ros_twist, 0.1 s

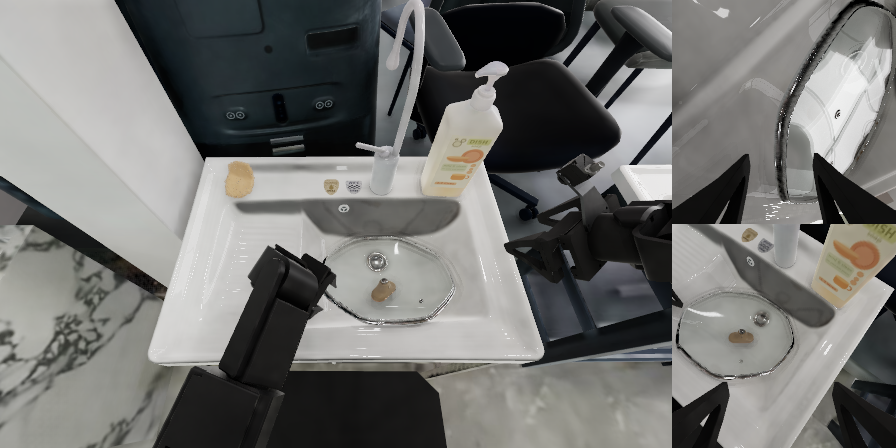R 433 -260 179, 49 37 -79, 61 -79 1, 79. L 401 50 -27, 3 -45 -89, 80 -53 29, 48. Base. Camera 217 26 568, 51 0 -86, 0 -100 0

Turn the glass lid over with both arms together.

right_twist: {linear: {x: 0.000, y: 0.000, z: 0.000}, angular: {x: 0.00, y: 0.00, z: 0.00}}
right_gripper: {position: 0.079}
left_twist: {linear: {x: 0.006, y: -0.072, z: -0.077}, angular: {x: -0.09, y: 0.13, z: 0.06}}
left_gripper: {position: 0.048}
cmd_vel: {linear: {x: 0.000, y: 0.000}, angular: {z: 0.00}}
